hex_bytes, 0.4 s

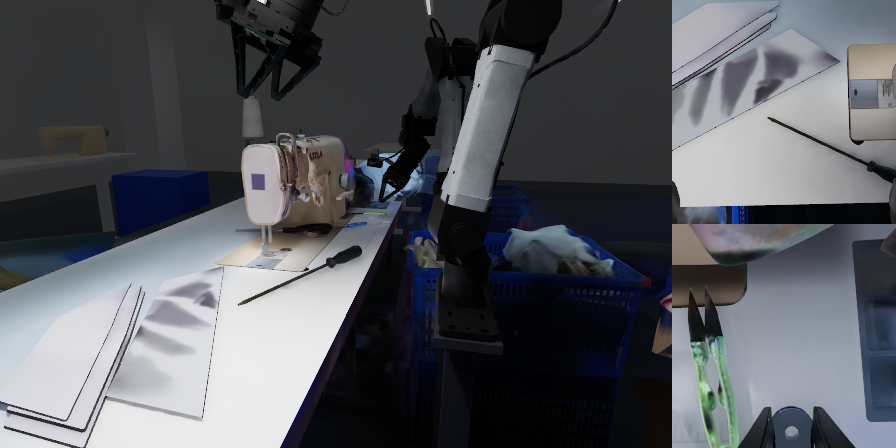R 136 220 1155, -53 84 10, 26 6 96, 19. L -96 -40 560, -44 89 11, 26 1 97, 98. Camera 265, 0 25 97, 100 0 0

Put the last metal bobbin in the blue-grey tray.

758A7895578F82F814FFD800800800800800800000
